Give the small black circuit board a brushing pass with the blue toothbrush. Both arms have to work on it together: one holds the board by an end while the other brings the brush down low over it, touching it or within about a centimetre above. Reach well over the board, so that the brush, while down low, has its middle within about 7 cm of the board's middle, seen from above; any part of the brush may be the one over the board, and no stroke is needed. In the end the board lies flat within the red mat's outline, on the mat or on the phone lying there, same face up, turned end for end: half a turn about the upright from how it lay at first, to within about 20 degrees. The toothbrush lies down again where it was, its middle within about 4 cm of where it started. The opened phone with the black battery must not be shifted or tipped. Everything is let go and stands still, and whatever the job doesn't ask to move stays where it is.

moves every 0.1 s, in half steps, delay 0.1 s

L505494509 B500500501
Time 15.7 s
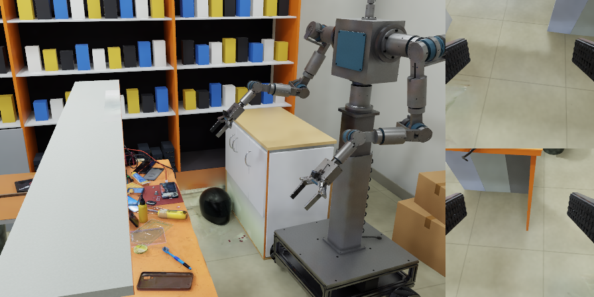C520 R482687806432568473465502594093e614637862 L570699624432567472461499592092e706640674 E500543

R500496494 L507482520501500498500
R500496494 L509480521501502496500
R501498496 L509478521503502497500
L508480523503500497500
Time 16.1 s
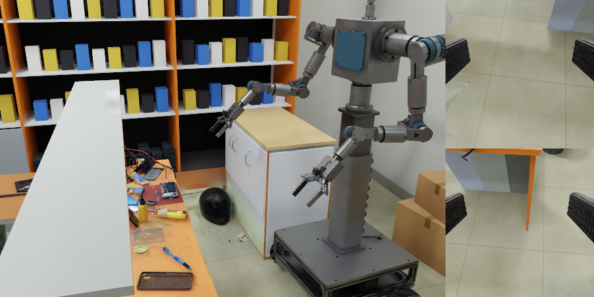C520 R482687806432568473465502594093e614637862 L572696626433569472461499592092e707640675 E500543

L508480523501500496500
L508480523
L509480521501502496500
L511482522
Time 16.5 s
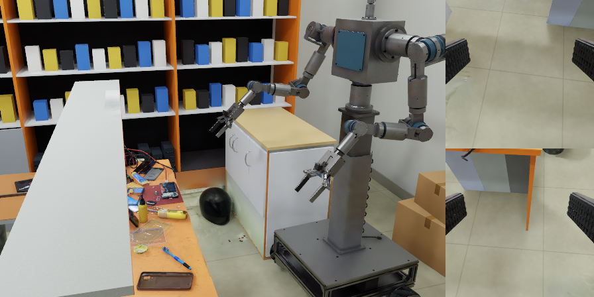C520 R482687806432568473465502594093e614637862 L576694630436572473461499592092e708640677 E500543

L509480521503502499500
L508480523503502497500
L509478521
L509478521501500496500
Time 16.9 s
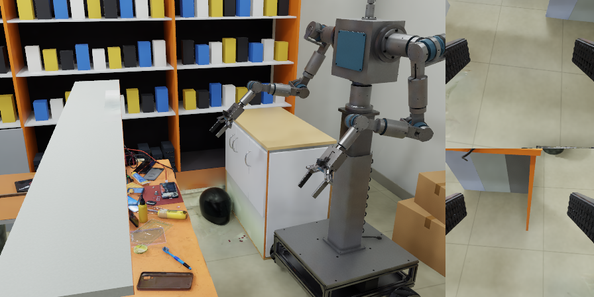C520 R482687806432568473465502593093e614637862 L579691634438574474461499592092e709640678 E500543

L509480521
L508480523503502499500
L510482523503502497500
L509480521501500496500
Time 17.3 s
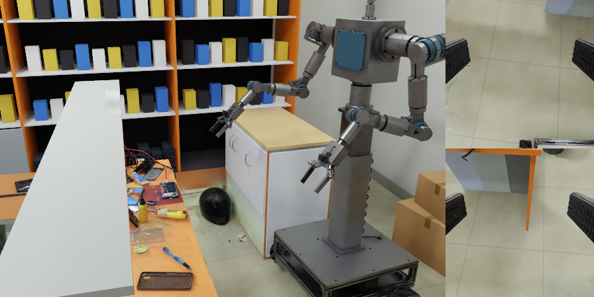C520 R482687806432568473465502593093e614637862 L582688637440576475461499592092e709640679 E500543

L509480521501500496500
L511480522
L509480521501502498500
L511482522501502496500e494500493
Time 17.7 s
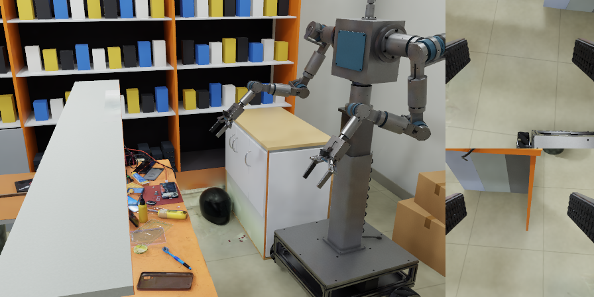C520 R482687806432568473465502593093e614637862 L586685642443579476461499592092e708640681 E500543

L509480521503500497500e496494494
L509480521503500497500
L509478521501502496500
L509476521
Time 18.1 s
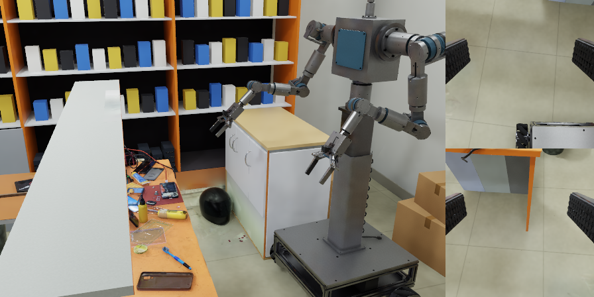C520 R482686806432568473465502594093e614635862 L589682646446581478462499592092e708638681 E500543

L511476522503500499500
R500504500 L511478522503500497500
R500508500 L509478521501502496500e504470495
R500512500 L509478521501502496500e507470492
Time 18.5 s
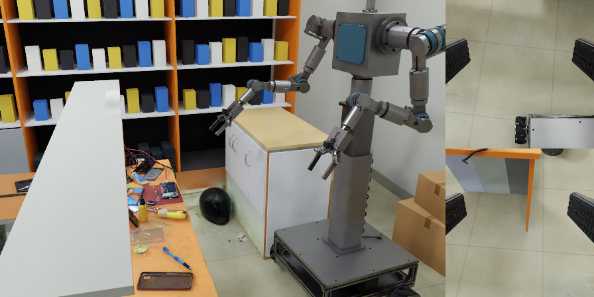C520 R482685806432568473465502594093e615628862 L592679650448583479462499592092e710631684 E500543

R500510500 L511478522
R502510501 L511476522503500497500
R502512501 L511478522
R500512500 L509478521503500497500
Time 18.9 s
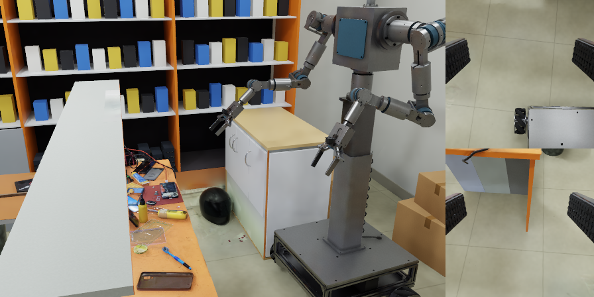C520 R482684806432568473465502594093e615623862 L596677653451585480462500592092e712626684 E500543

R500512500 L511478522e504472495
R501512503 L509476521501502498500e507470492
R501512503 L511478522501502496500
R500512500 L509478521501500496500
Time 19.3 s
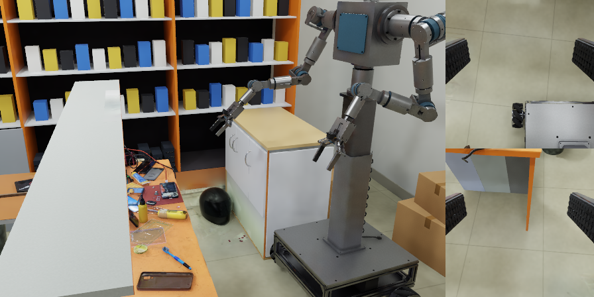C520 R482685806432568473465502594093e615617862 L598673657453586481462499593092e714620684 E500543

R500510500 L509478521501502496500
R499510502 L511478522503502497500
R499510502 L512478520
R501510503 L504484512e503484493
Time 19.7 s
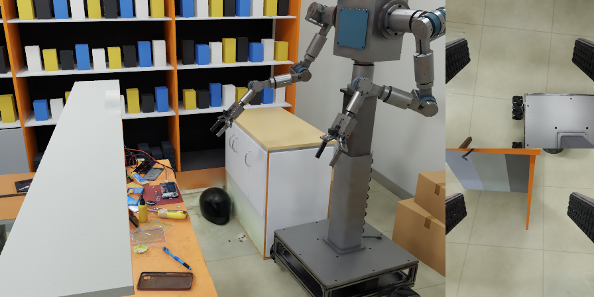C520 R483686806432569473465502594093e615612862 L602670661456588483462500593092e715615686 E500543

R502510501 L496490505e494498487
R500514500 L495492502
R499512502 L494492504
R500506500 L494494504
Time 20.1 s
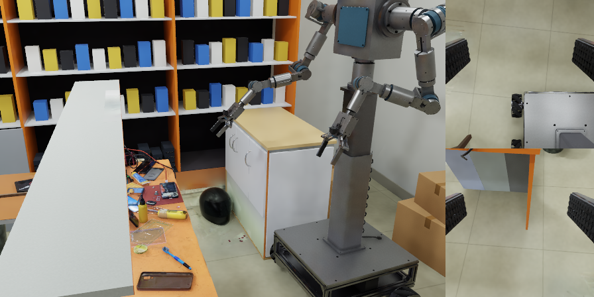C520 R483687806432569473465502594093e615610862 L603669662456588483462499593092e716612686 E500543

R500504500 L495494502
L497494501
L499496502
L499498502e494502493
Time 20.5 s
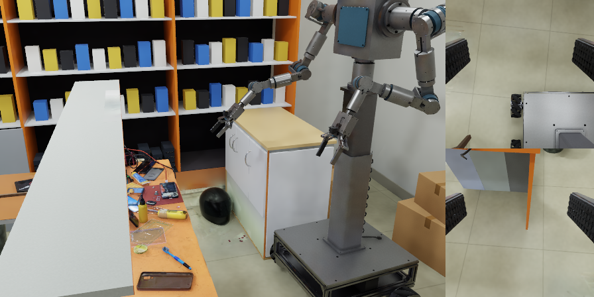C520 R483687806432569473465502594093e615610862 L603669663456588483463499593092e716612686 E500543

R512500492501498498500e505500498
R544502466502494494500e521504491
R583504438504490489500e537508482
R615502421506486485500e553508476
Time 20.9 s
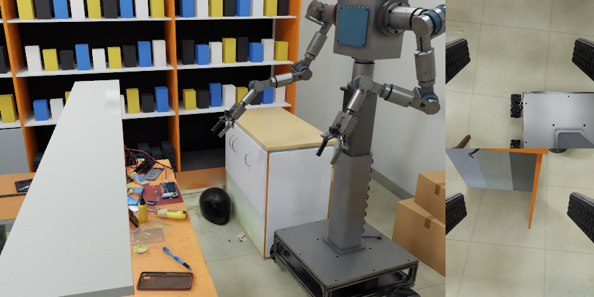C520 R488686801435570472462502592093e617611860 L603669663456588483463499593092e716612686 E500543

R639494420509486484500e568508471
R652482431509490482500e577506468
R656470450511494483500e582502466
R647458470511500483500e582496466
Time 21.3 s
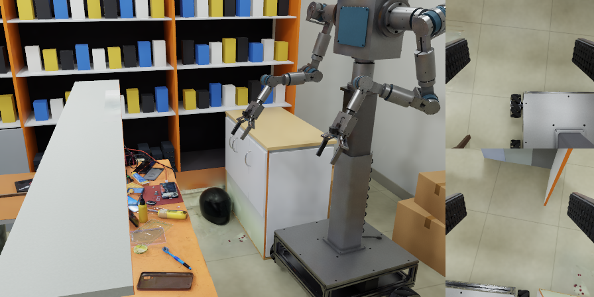C520 R518684785447580471454501589093e632612854 L603669663456588483462499593092e716612686 E500543

R633450490510506485500e578492466
R616446507507512488500e572488471
R595448516506514490500e562488475
R571460517506510491500e545488479
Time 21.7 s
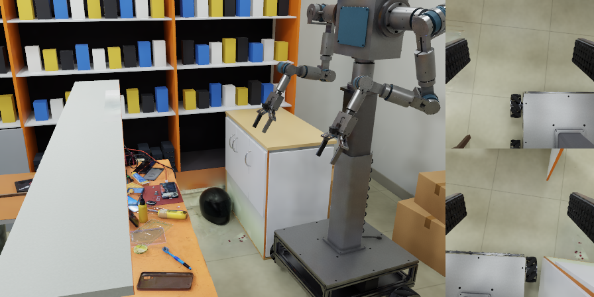C520 R545673784454587480459500591093e647611848 L603669663456588483462499593092e716612686 E500543

R541474512502506494500e526492489
R515492506e508496497
hold
hold
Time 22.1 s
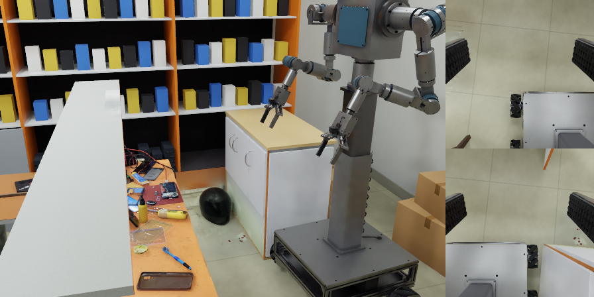C520 R553669786456588483463499593093e652610845 L603669663456588483463499593092e716612686 E500543

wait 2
B505501500
B510503500
B514504500
B517505500
B518506500
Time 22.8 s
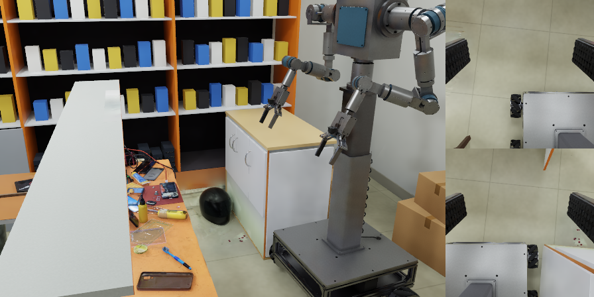C520 R551669785456588483463499593093e651610844 L601669662456588483463499593092e714612685 E500543

B518506500
B519506500
B519506500
B519506500
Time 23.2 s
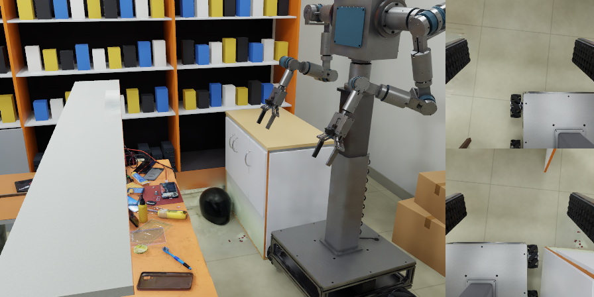C520 R547669782456588483463499593093e647610841 L597669659456588483463499593092e711612682 E500543

B518506500
B518506500
B518506500
B518506500
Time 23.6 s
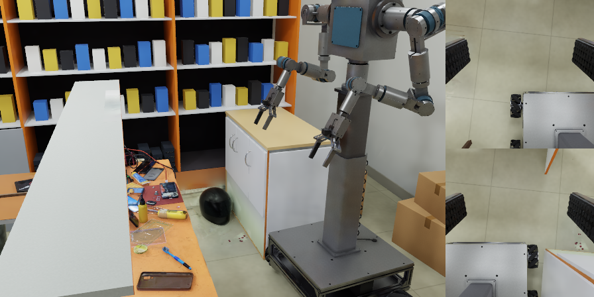C520 R543669779456588483463499593093e643610838 L593669656456588483463499593092e707612679 E500543

B518506500
B518506500
B518506500
B518506500
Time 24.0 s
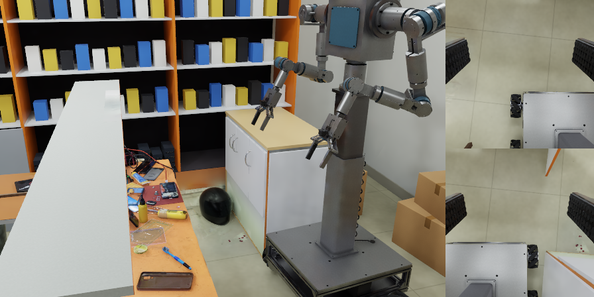C520 R540669776456588483463499593093e639610835 L589669653456588483463499593092e703612676 E500543

B518506500
B518506500
B519506500
B519506500
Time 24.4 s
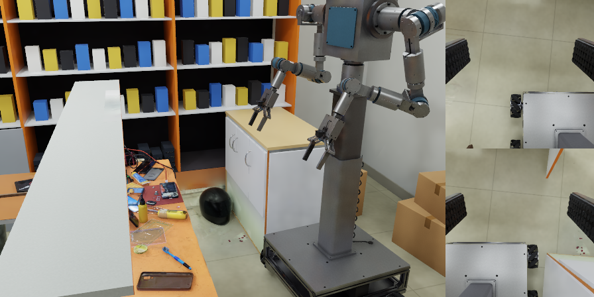C520 R536669773456588483463499593093e636610832 L586669650456588483463499593092e699612673 E500543

B519506500
B518506500
B518506500
B518506500
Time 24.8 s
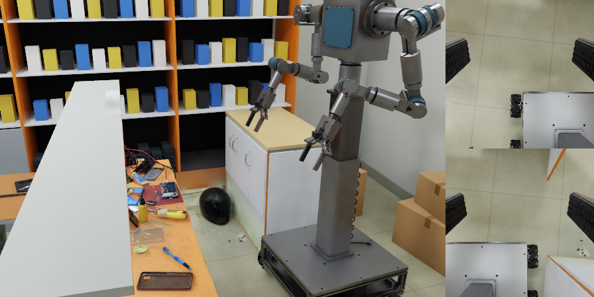C520 R532669770456588483463499593093e632610829 L582669647456588483463499593092e695612670 E500543

B518506500
B518506500
B518506500
B518506500
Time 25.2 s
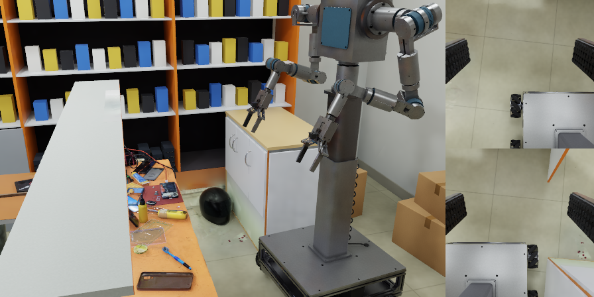C520 R528669767456588483463499593093e628610826 L578669644456588483463499593092e691612667 E500543

B518506500
B519506500
B519506500
B519506500
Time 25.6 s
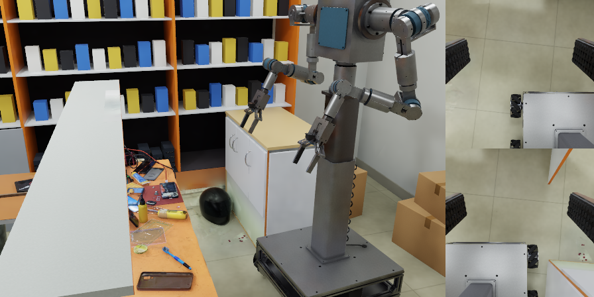C520 R525669764456588483463499593093e625610824 L574669641456588483463499593092e688612664 E500543

B518507500
B518507500
B518506500
B518506500
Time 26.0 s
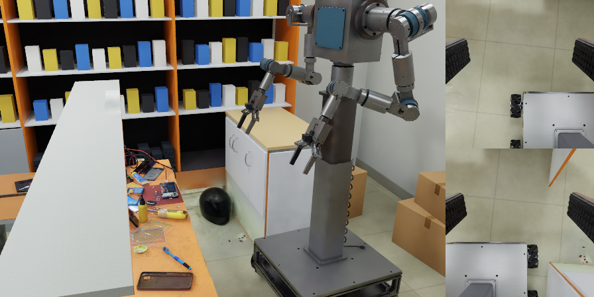C520 R521669761456588483463499593093e621610821 L571669638456588483463499593092e684612661 E500543

B518506500
B518506500
B518506500
B518506500
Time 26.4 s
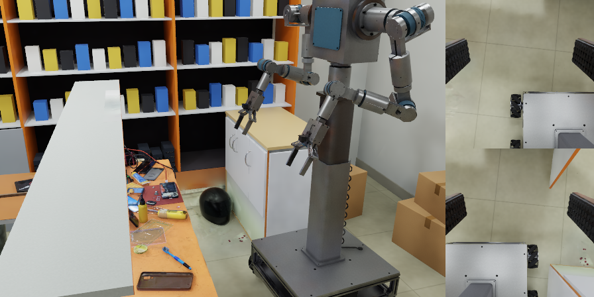C520 R517669758456588483463499593093e616610817 L566669635456588483463499593092e680612658 E500543

B519506500
B519506500
B519506500
B518506500
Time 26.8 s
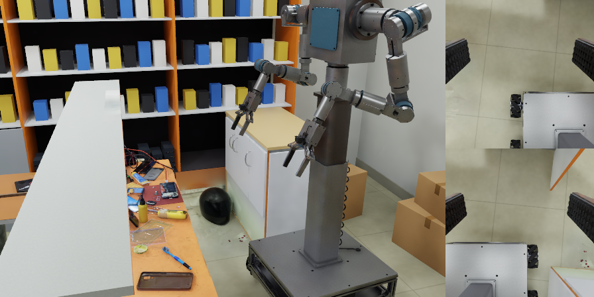C520 R513669755456588483463499593093e613610814 L562669632456588483463499593092e676612655 E500543

B518506500
B518506500
B518506500
B518506500
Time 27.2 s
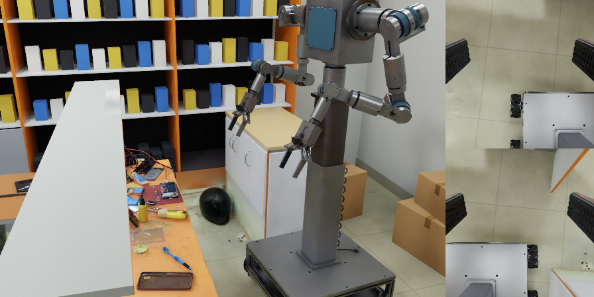C520 R509669752456588483463499593093e609610811 L559669629456588483463499593092e672612652 E500543

B518506500
B518506500
B518506500
B519506500
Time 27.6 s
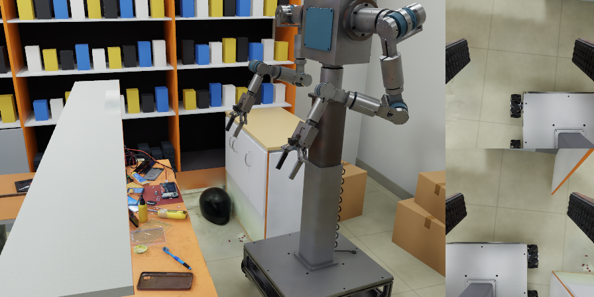C520 R505669749456588483463499593093e605610808 L555669626456588483463499593092e668612649 E500543

B519506500
B519506500
B518506500
B518506500
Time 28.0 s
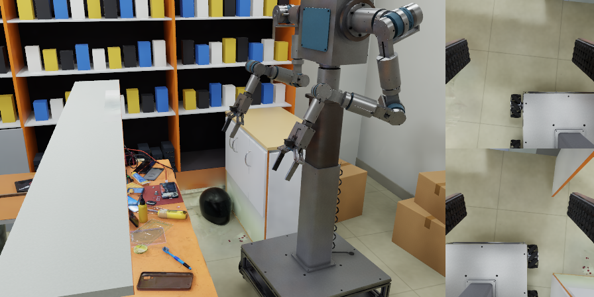C520 R501669746456588483463499593093e601610805 L551669623456588483463499593092e664612646 E500543

B518506500
B518506500
B518506500
B518506500
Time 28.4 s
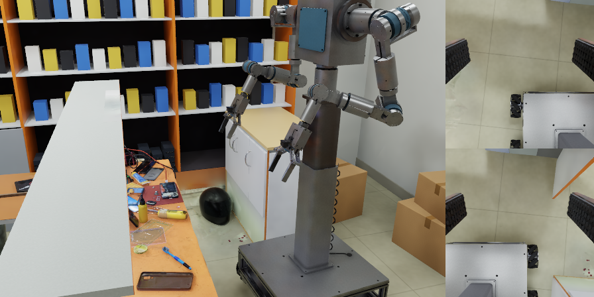C520 R497669743456588483463499593093e597610803 L547669620456588483463499593092e661612643 E500543

B518506500
B518506500
B519507500
B519507500
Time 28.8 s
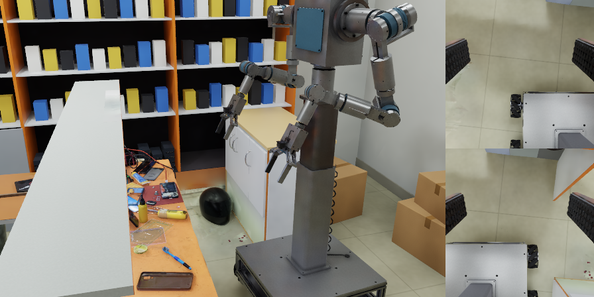C520 R494669740456588483463499593093e593610800 L543669617456588483463499593092e657612640 E500543

B519506500
B518506500
B518506500
B518506500
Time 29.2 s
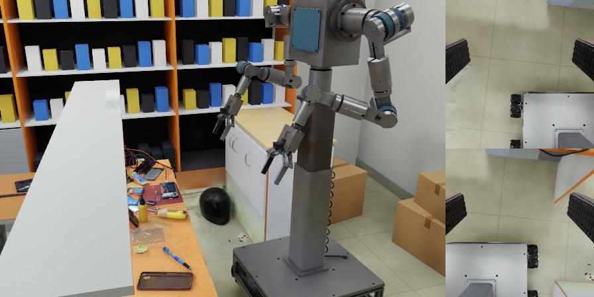C520 R490669737456588483463499593093e589610796 L539669614456588483463499593092e653612637 E500543

B518506500
B518506500
B518506500
B518506500
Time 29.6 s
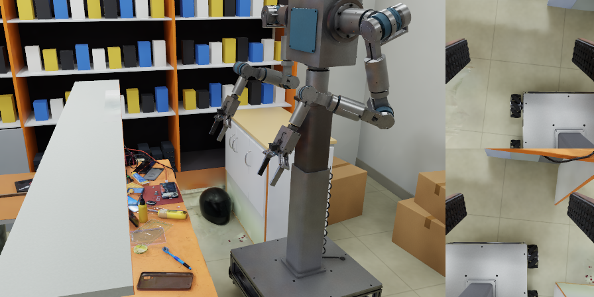C520 R486669734456588483463499593093e586610794 L536669611456588483463499593092e649612634 E500543

B518506500
B519506500
B519506500
B519506500
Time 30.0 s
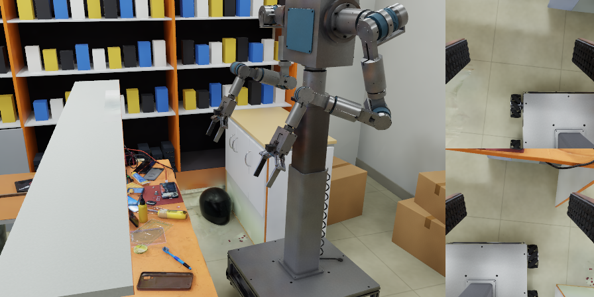C520 R482669731456588483463499593093e582610791 L532669608456588483463499593092e645612631 E500543

B518506500
B518506500
B518506500
B518506500
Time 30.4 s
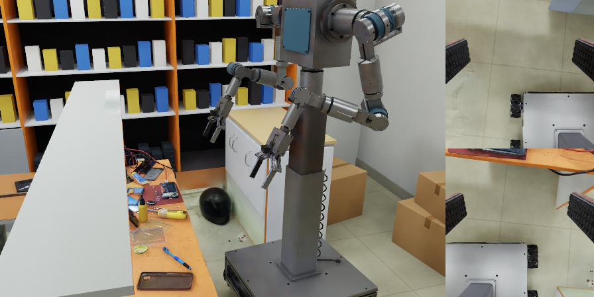C520 R478669728456588483463499593093e578610788 L528669605456588483463499593092e641612628 E500543

B518506500
B518506500
B518506500
B519506500
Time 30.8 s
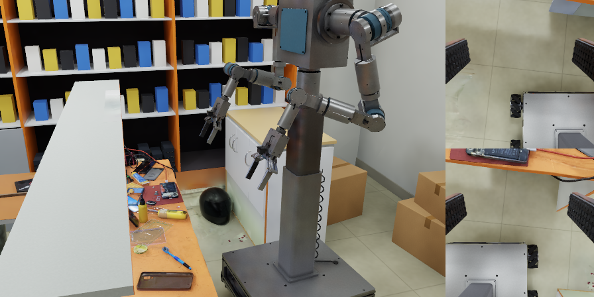C520 R474669725456588483463499593093e574610785 L524669602456588483463499593092e638612625 E500543

B519506500
B519506500
B518506500
B518507500
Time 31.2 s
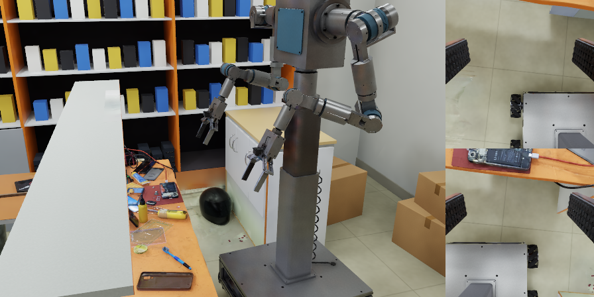C520 R470669722456588483463499593093e570610782 L520669599456588483463499593092e634612622 E500543

B518507500
B518506500
B518506500
B518506500
